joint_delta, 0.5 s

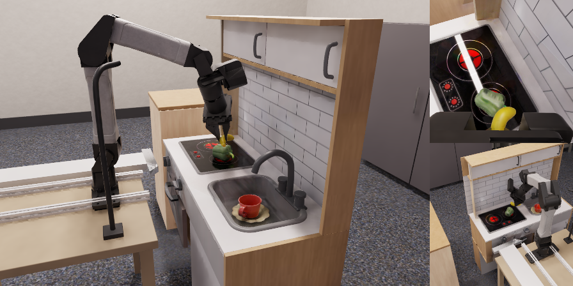R joints -12 90 71 -52 -31 -69, 337 -16 147, 37 45 -81, 86 -49 13, 16. Camera 27 -908 491, 29 89 -36, 95 -31 0

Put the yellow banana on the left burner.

R611436510434504500484
